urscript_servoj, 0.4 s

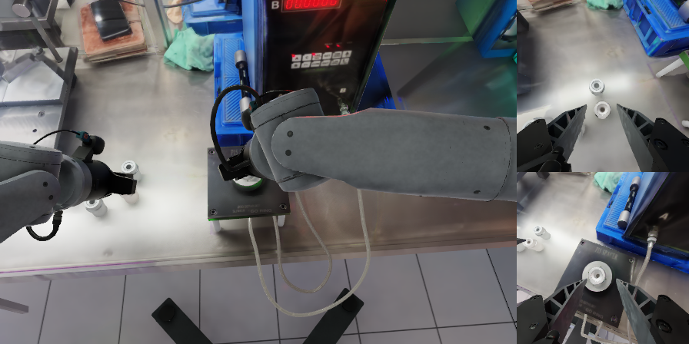R joints 12 -55 -11 -112 152 28 -65, 436 -3 154, 43 17 -89, 37 -93 1, 44. L joints 140 23 -121 -114 -120 31 25, 451 256 79, 48 -12 -87, -25 -97 0, 46. Camera 102 7 715, 49 -3 -87, -5 -100 0
servoj([0.2068, -0.9656, -0.1863, -1.9588, 2.6464, 0.4830, -1.1315]) # right
rq_move(120) # right
servoj([2.4490, 0.4086, -2.1194, -1.9843, -2.0932, 0.5378, 0.4404]) # left
rq_move(113) # left

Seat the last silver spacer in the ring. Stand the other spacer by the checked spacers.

servoj([0.2338, -0.7616, -0.1991, -2.0555, 2.6286, 0.5198, -1.1276]) # right
rq_move(119) # right
